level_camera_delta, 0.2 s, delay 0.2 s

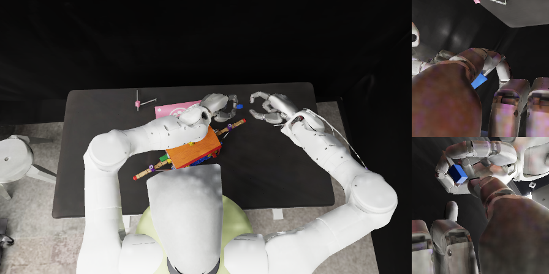R 185 956 461, -86 49 14, -5 20 -98, 26, tips -41 -75 199, -37 -107 197, -20 -74 103, 1 -77 96, 20 -84 87. L 132 1006 476, 71 70 11, -1 -14 99, 1, tips -38 88 191, -38 96 191, -20 74 102, 0 76 96, 18 82 86. Camera 1217, 1 94 33, 100 -1 0

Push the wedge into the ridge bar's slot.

R500500500500500500502t500500500i500500500m500500500 L506499500499499498499t500500500i500500500m500500500
